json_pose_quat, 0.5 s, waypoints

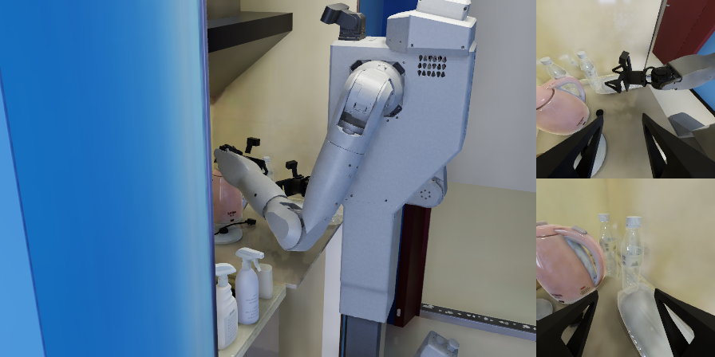R 458 -382 151, 83 -50 -23, -52 -86 0, 84. L 458 -144 291, -22 -84 -49, -97 26 0, 58. Camera -316 1677 984, 35 -87 -34, -93 -38 0
{"right": {"position": [0.458, -0.382, 0.151], "rotation": [0.168, 0.756, -0.209, 0.597], "gripper": 0.084}, "left": {"position": [0.458, -0.144, 0.291], "rotation": [0.400, 0.527, -0.684, 0.306], "gripper": 0.058}}

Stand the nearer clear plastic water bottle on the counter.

{"right": {"position": [0.468, -0.403, 0.155], "rotation": [0.187, 0.742, -0.234, 0.600]}, "left": {"position": [0.458, -0.144, 0.294], "rotation": [0.401, 0.530, -0.682, 0.307]}}
